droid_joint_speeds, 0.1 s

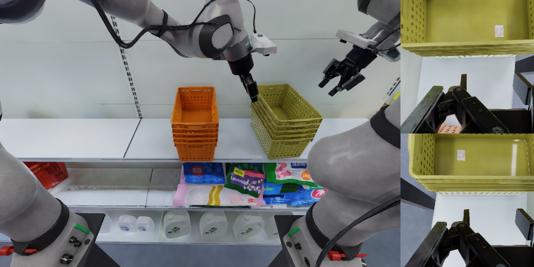R joints -18 2 -12 -121 24 102 45, 450 -511 256, -7 49 -87, 99 12 -1, 62. L joints -28 22 -27 -104 -4 144 -146, 415 -225 254, 5 -41 -91, -99 -12 0, 62. Camera -205 -51 628, 74 2 -67, 2 -100 -2

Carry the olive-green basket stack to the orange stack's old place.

[0.02, 0.06, 0.02, -0.13, 0.05, 0.18, -0.05, 0.30, -0.06, 0.19, 0.03, 0.00, 0.08, 0.19, -0.03, 0.30]
